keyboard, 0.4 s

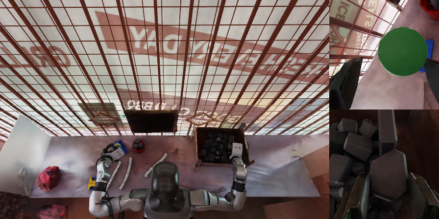R 388 1024 364, 15 63 76, 98 -2 -18, 38. L -321 1042 380, 9 62 78, 48 65 -58, 70. Camera 1191, -1 84 54, 100 2 0

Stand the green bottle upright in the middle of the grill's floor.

R> d7 r56 w1 i1 e1 x38 L> d3 f13 w14 x41
